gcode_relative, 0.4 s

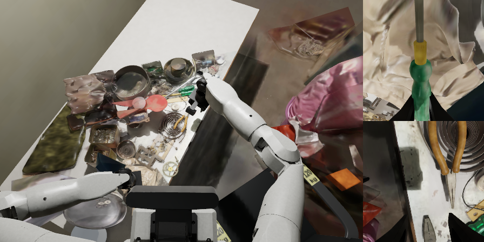R 695 -75 100, -7 14 -99, 54 84 8, 46. L 336 221 64, 19 2 -98, -16 99 -1, 16. Camera 54 -28 1281, 43 2 -90, 2 -100 -2

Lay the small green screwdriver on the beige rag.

T1 G91 G1 X-0.6 Y21.4 Z-4.3 A-1.2 B-0.8 C5.0 S45.9
T2 G91 G1 X-2.0 Y0.8 Z-15.1 A0.4 B0.3 C0.2 S29.7
